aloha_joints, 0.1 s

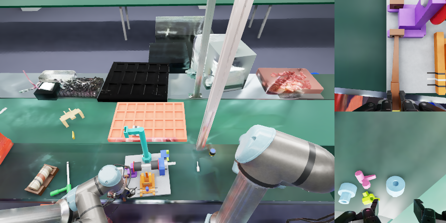R joints 65 -68 133 -190 -119 35, 489 -532 65, 25 -66 -71, 94 35 0, 61. L joints 35 -128 159 -123 -87 -243, 223 242 26, 6 1 -100, 14 -99 0, 14. Camera -59 10 974, 68 4 -73, 5 -100 0
[0.613, -2.226, 2.784, -2.151, -1.523, -4.244, 0.16, 1.136, -1.188, 2.322, -3.317, -2.085, 0.613, 0.69]

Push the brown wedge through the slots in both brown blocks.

[0.642, -2.193, 2.774, -2.178, -1.524, -4.214, 0.00, 1.136, -1.188, 2.322, -3.317, -2.085, 0.613, 0.69]
